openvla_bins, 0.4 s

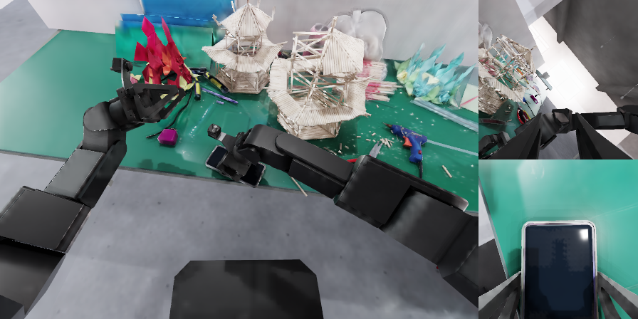R -27 6 616, -42 25 87, 46 -77 44, 78. L -128 -136 431, 93 -32 -16, -12 14 -98, 35. Base. Camera 550, 0 -50 -87

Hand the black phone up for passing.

132 126 120 121 122 138 96 128 129 130 127 126 131 91 128 128 128
